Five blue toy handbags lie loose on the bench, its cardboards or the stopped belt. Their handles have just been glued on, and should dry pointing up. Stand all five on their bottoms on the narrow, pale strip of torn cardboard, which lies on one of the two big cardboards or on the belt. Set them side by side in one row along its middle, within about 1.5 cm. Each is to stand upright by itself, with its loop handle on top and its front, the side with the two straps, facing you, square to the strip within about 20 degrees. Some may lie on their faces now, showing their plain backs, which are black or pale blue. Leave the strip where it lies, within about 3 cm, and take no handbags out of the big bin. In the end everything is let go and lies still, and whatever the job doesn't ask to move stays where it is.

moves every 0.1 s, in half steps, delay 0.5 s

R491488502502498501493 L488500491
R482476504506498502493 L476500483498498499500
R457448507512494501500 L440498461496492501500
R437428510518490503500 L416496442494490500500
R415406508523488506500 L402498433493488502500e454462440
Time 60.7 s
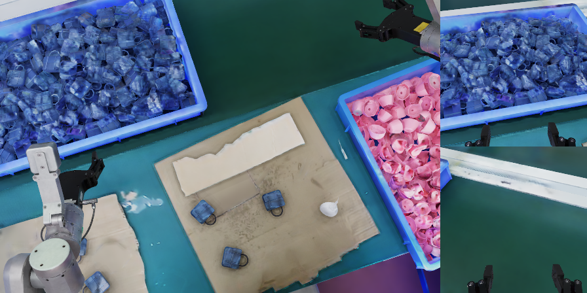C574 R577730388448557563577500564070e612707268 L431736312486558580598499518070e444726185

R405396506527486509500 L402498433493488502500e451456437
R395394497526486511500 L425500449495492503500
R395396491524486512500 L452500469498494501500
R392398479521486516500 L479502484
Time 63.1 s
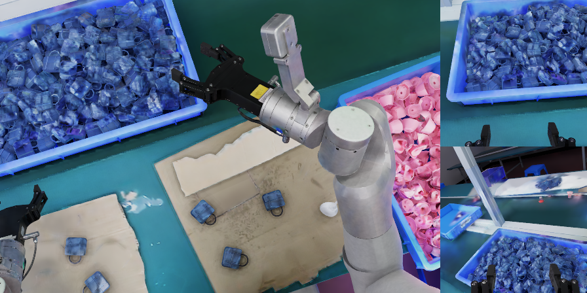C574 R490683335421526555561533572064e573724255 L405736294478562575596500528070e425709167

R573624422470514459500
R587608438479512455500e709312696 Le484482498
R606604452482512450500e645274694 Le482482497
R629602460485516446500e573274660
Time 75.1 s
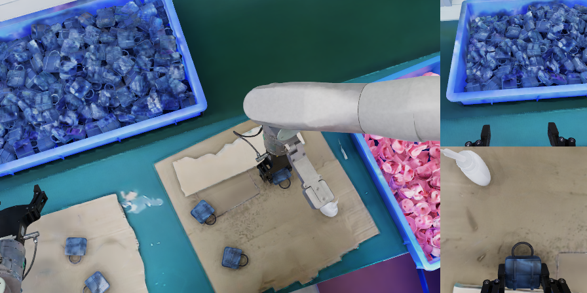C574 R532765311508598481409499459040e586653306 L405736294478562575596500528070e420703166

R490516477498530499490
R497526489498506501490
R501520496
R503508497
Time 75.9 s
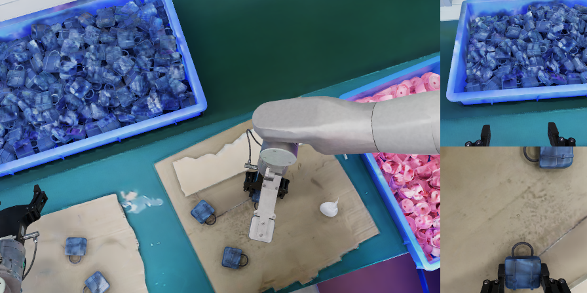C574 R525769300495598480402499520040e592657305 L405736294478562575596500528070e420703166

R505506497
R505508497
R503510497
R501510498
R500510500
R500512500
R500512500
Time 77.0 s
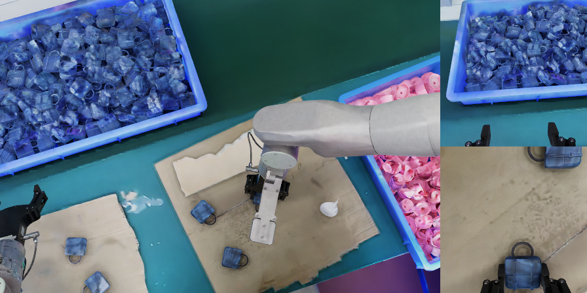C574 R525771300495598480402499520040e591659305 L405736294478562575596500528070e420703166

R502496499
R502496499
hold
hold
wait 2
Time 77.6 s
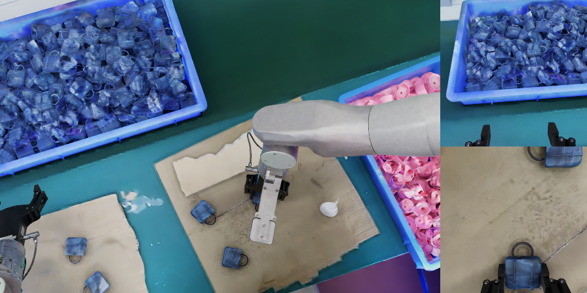C574 R525771300495598480402499520040e591659305 L405736294478562575596500528070e420703166

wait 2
R500500500500500500518
R500498500500500500517
R500498500506500500513
R499498502513500497500
R498494499528498495500
R496490499541498492500
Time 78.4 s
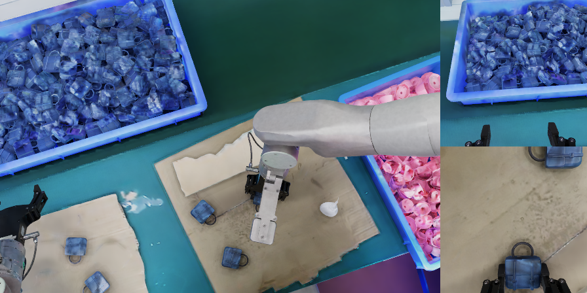C574 R525771300495598480402499520043e591659305 L405736294478562575596500528070e420703166

R495490488550496491500
R496494491557496488500
R496500484551496487500
R494504484544496489500e407528500
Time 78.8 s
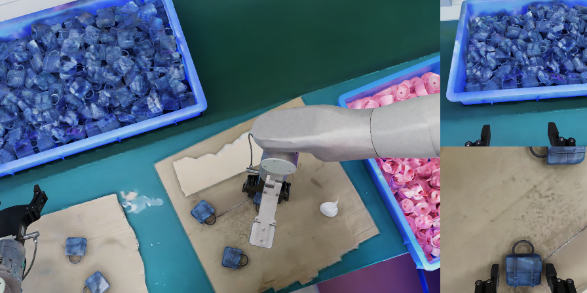C574 R526771302498600492402499521056e589658305 L405736294478562575596500528070e420703166

R496506484529494493500e433528497
R497510481516496496500
R498506493509498496500
R498504493
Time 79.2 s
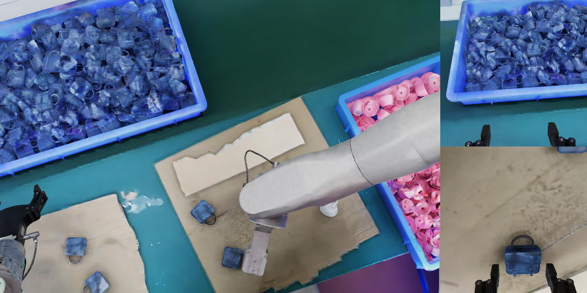C574 R526769303506595532402499522056e580657306 L405736294478562575596500528070e420703166

hold
hold
hold
R497506495500504500490
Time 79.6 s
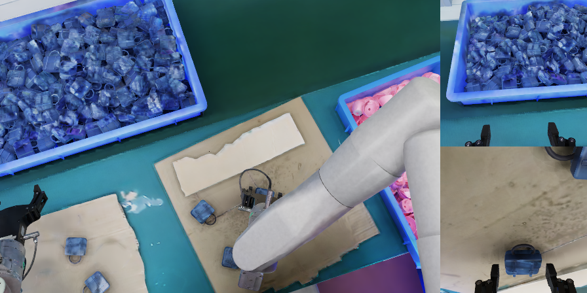C574 R526770301509588546402499520056e568659306 L405736294478562575596500528070e420703166

R498510491500508500490
R498508493498504501480
R497504497498500501485
R498500499500500500491
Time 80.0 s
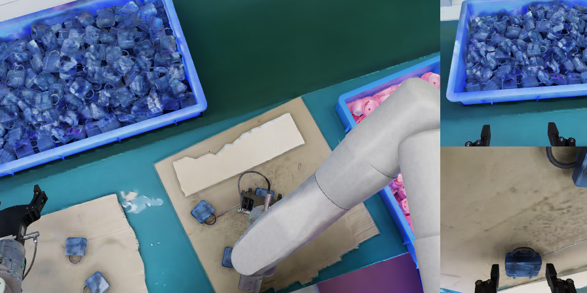C574 R525770301509588547402500520056e567660306 L405736294478562575596500528070e420703166

R498500499500500500493
R500486500500500500493
R500472500500500500493
R495458505498514516490
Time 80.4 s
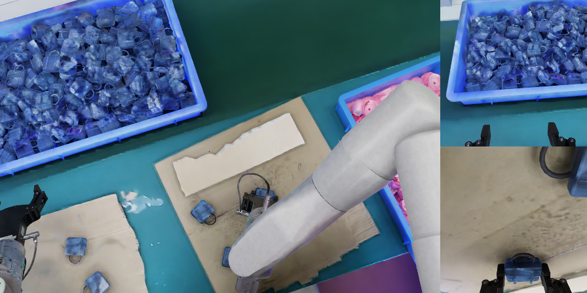C574 R525771300510588546403500522040e566661306 L405736294478562575596500528070e420703166

R491450510498528531490
R494458515496544545490
R492470514494552554490
R499482512491558558490
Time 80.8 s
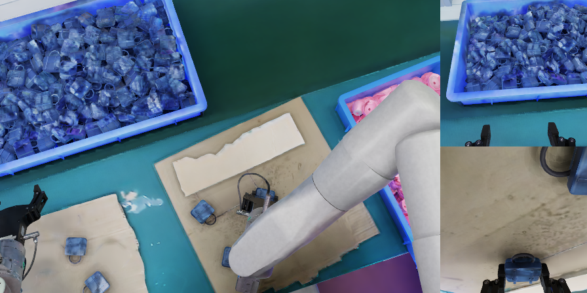C574 R526769300511588546403500522040e570661306 L405736294478562575596500528070e420703166

R502488509489558557490e663656403
R512500501486560554490
R514510493483560556490
R509510496486560558490
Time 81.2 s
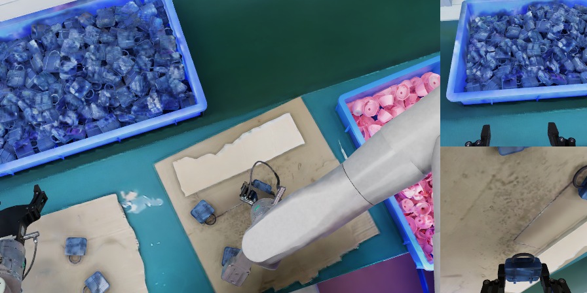C574 R522760303495590544417472547040e587666303 L405736294478562575596500528070e420703166

R509510498486562560490e552616319
R509516496484562560504e526608302
R503516497485562562500e496596290
R503522495484562562490
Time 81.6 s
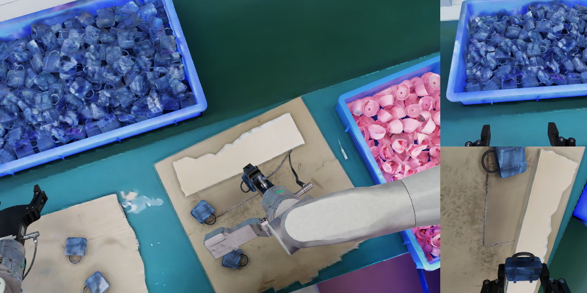C574 R518754308474585546457447573040e611690284 L405736294478562575596500528070e420703166

R503528490482560559490
R499526496485558558504
R498524499486556558500
R497526503488556559490
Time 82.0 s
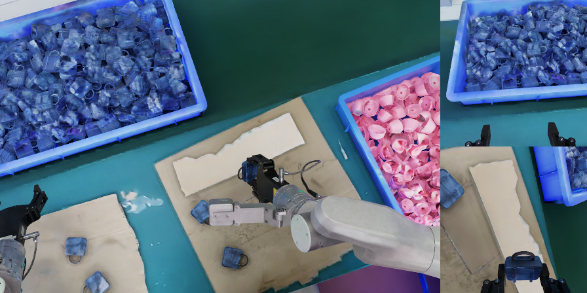C574 R517752312460572557513443581040e616709252 L405736294478562575596500528070e420703166

R498528506487556557490
R494538513488546546504
R488546524493536535500
R489542524495520517490e480514522
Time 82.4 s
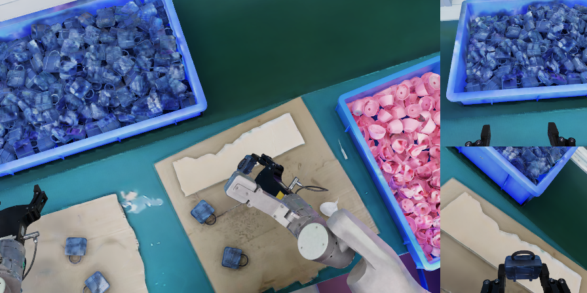C574 R515753314456557569565467569040e604718218 L405736294478562575596500528070e420703166

R488532522497506505490e511518544
R493510519502498499504
R495502509
R499498502502500501490
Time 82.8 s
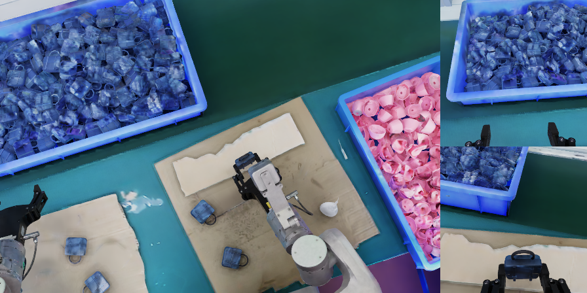C574 R514759318462547580590497544040e590719204 L405736294478562575596500528070e420703166

R499500502
R500500500500500500504
hold
R499498502500500500490
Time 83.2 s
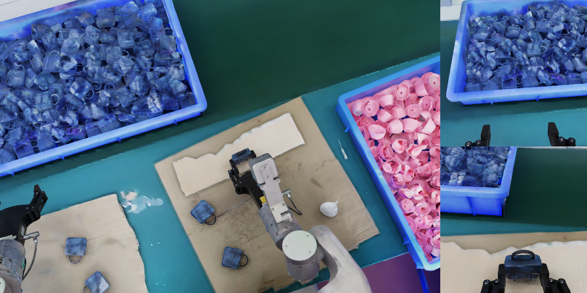C574 R513763321464547580591500541040e588721207 L405736294478562575596500528070e420703166

hold
R498500506500500500504
R498504508
R497508510500500500490
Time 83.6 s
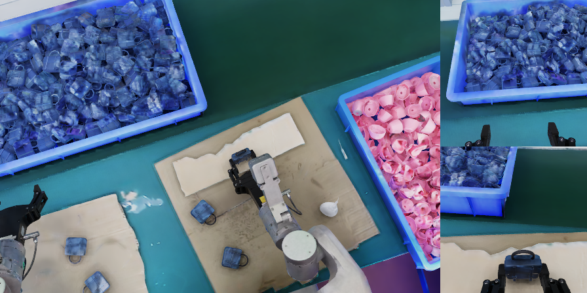C574 R513764321463547580591500541040e588721207 L405736294478562575596500528070e420703166

R499508510e521506530
R497508510500500500504e526506534
R497508510
R497508505501500498490
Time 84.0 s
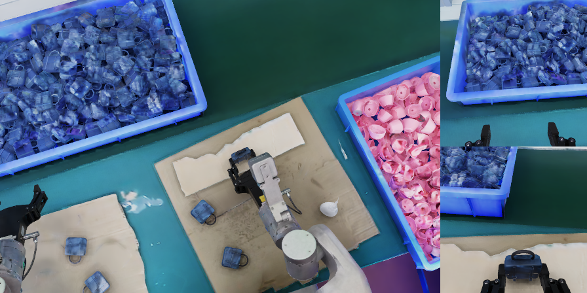C574 R512764322463547580591500542040e589721208 L405736294478562575596500528070e420703166

R499510502
R498508499500500500504e514502516
R498508499e520502520
R499508502502498499490
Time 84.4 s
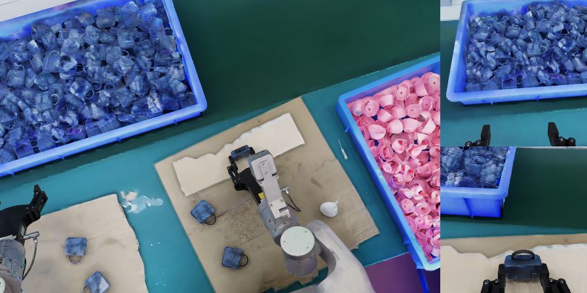C574 R512765323464547580591500541040e591722212 L405736294478562575596500528070e420703166

R501510502
R502512501498500499504
R500500500500500500500
R500500500500500500490
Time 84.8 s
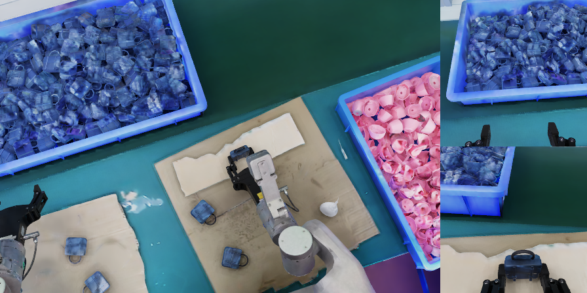C574 R512767323464547580591500541040e592722214 L405736294478562575596500528070e420703166

hold
R500502500500500500504
R500502500500500500514
R500502500500500500505
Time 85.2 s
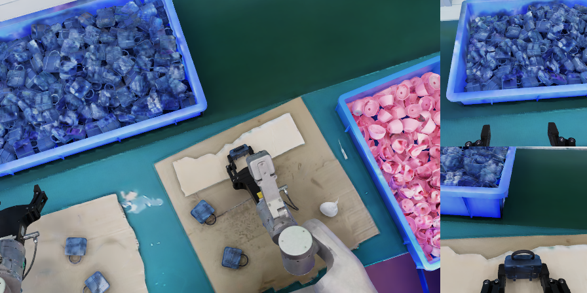C574 R512767324464546581591500541040e593723216 L405736294478562575596500528070e420703166

R505492491
R510482480
R520468449501494498500e550476474
R524460424502486499500e574460464
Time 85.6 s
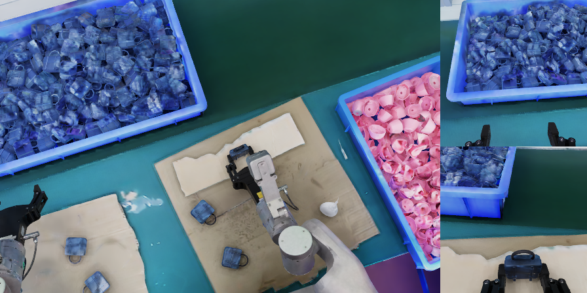C574 R512767324464546581591500541043e593722215 L405736294478562575596500528070e420703166

R524476393505466497500
R524496372505450495500
R528510365502440492519
R527508367500436492519
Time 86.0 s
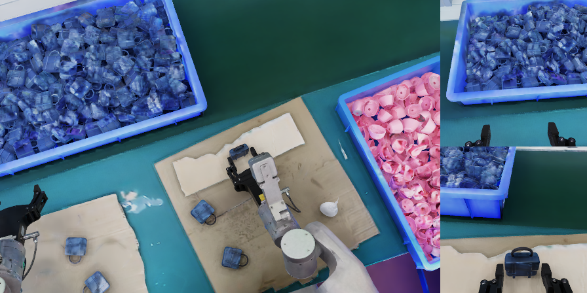C574 R513763320463545581591500542045e599719213 L405736294478562575596500528070e420703166

R530506373498434493513
R529506375493432494500
R524508393493440494500
R520508408493446496500
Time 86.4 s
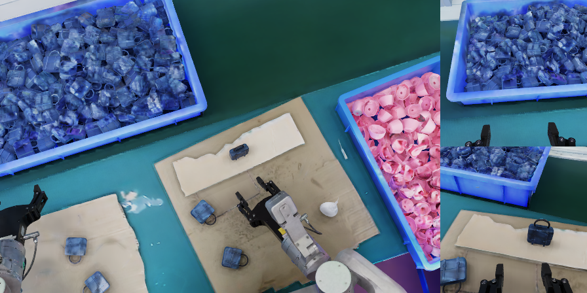C574 R516758297439542567573497568051e619706211 L405736294478562575596500528070e420703166

R503516451494470498500
R492528492501492498500
R487516503
R493504504
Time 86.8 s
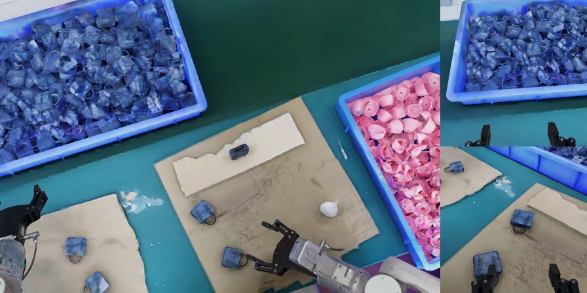C574 R520759271417546531534498594063e637691220 L405736294478562575596500528070e420703166

hold
hold
hold
hold
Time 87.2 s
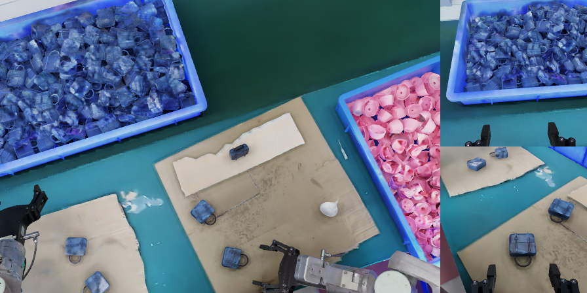C574 R520763265414547519522500598063e639689225 L405736294478562575596500528070e420703166

R494504500
R487508503
R473516509500498500500
R461524514500496500500
R454524519
R452522518
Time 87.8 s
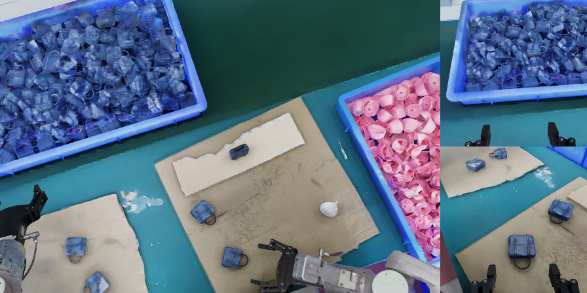C574 R519763265414547519522500598063e638691225 L405736294478562575596500528070e420703166

R461514513501500502490
R475508510499500502490
R488504505500500500472
R495500503500500500477
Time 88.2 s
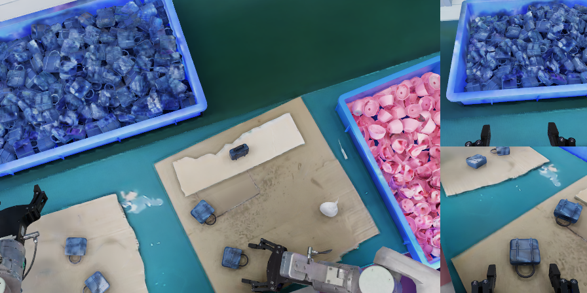C574 R513768267414548517520500598063e633697224 L405736294478562575596500528070e420703166

R498498501500500500486
R499498502500500500493
R500498500500500500493
R500498500500500500493
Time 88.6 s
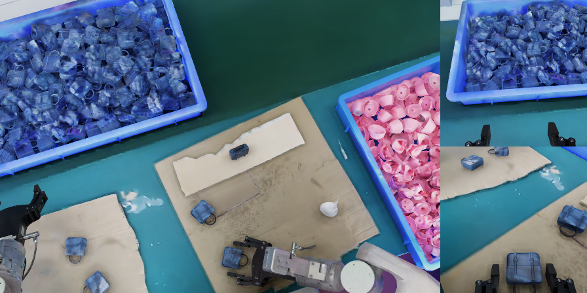C574 R508770268414547517519500598047e629703225 L405736294478562575596500528070e420703166

R500486500
R500472500
R487450501512488503490
R475434500522474504490
R467434499536456503490
R465442501545446504490
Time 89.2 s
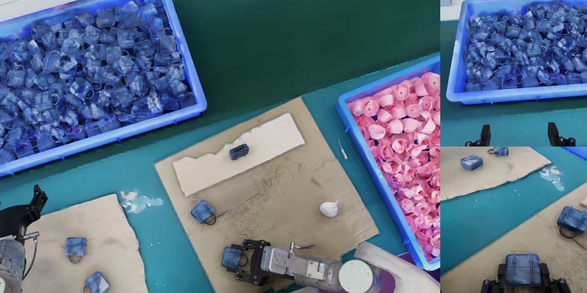C574 R507769268414547517519500598040e629703226 L405736294478562575596500528070e420703166

R472456505548444498490
R480464507551444495490
R491476512552444493490
R499488518553446489490
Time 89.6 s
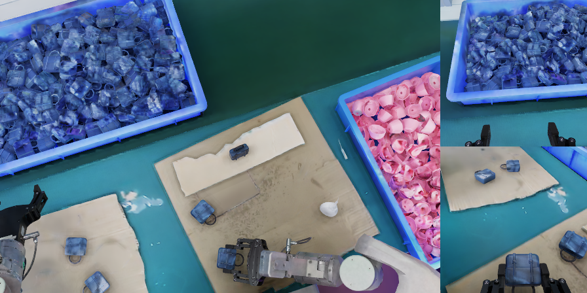C574 R503758267411544507501486599040e630702231 L405736294478562575596500528070e420703166

R510502532554450483504
R518508540555452481500
R525514554556456478490
R531518564556458476490
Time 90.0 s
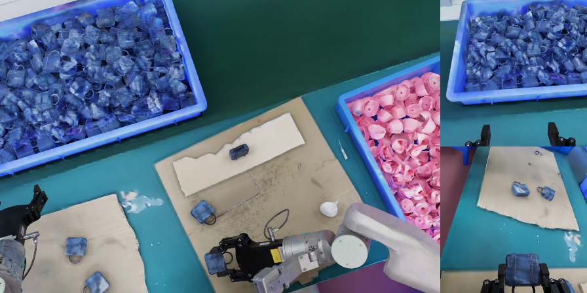C574 R499752265414548485461455580040e628703245 L405736294478562575596500528070e420703166

R536516576557462474490
R538516585555464471504
R539512593553468471500
R539506603555472471490
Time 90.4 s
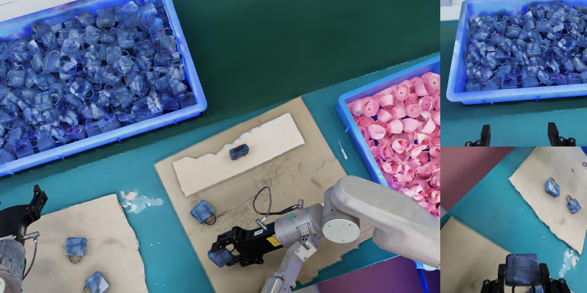C574 R504755271430568479430440539040e625702258 L405736294478562575596500528070e420703166

R540498608553476471490
R542492608553480471504
R540484612553482471500
R541478610551484470490
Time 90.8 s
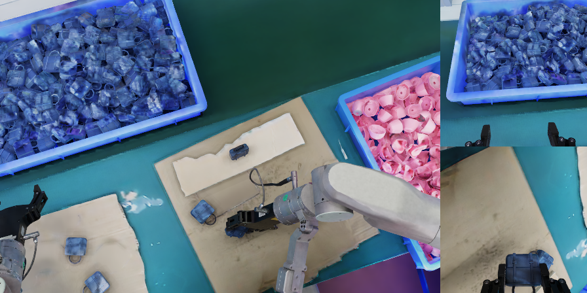C574 R513760288451587493413450495040e621700268 L405736294478562575596500528070e420703166

R528492596541490478490e490478530
R518510579531492483504e489486524
R511522551517496490500
R501530521503500497490
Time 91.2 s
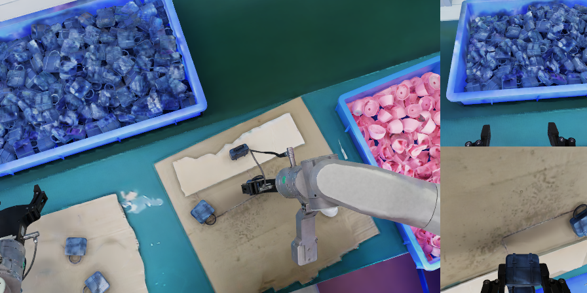C574 R523759310470593523408479466040e618697275 L405736294478562575596500528070e420703166

R495520505
R498508501500500500504
hold
R501502498500500500490
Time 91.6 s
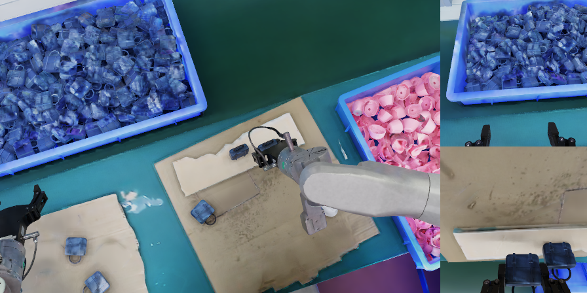C574 R528760327480588543409500458040e616695279 L405736294478562575596500528070e420703166

hold
R501502498500500500504
hold
R500500500500500500490
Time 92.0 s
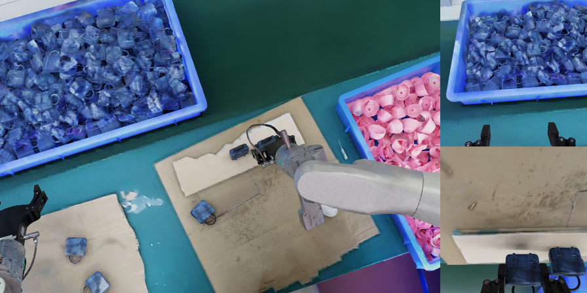C574 R527762328480588543409500458040e615695279 L405736294478562575596500528070e420703166

hold
R499504502500500500504
R499508504
R498510506500502500490
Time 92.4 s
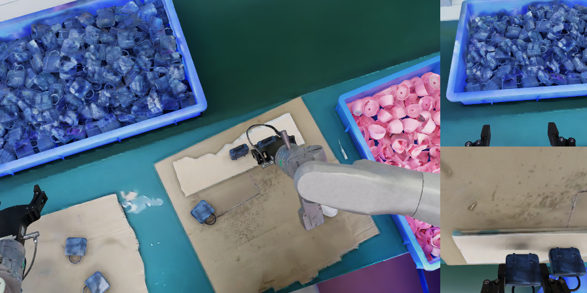C574 R527763328480588543409500458040e615695279 L405736294478562575596500528070e420703166

R497510503
R497510503500500500504
R499512502
R499512502498500499490
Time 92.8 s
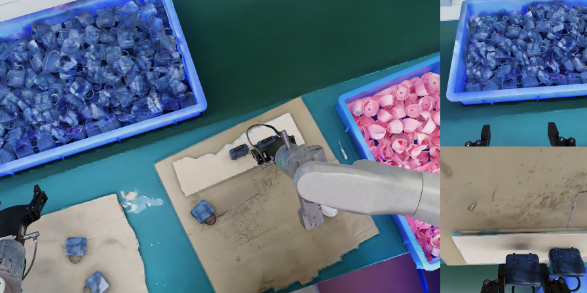C574 R527763328480588543409500458040e615696279 L405736294478562575596500528070e420703166

R500510500
R500508500500500500504
R500508500
R500510500500502500490
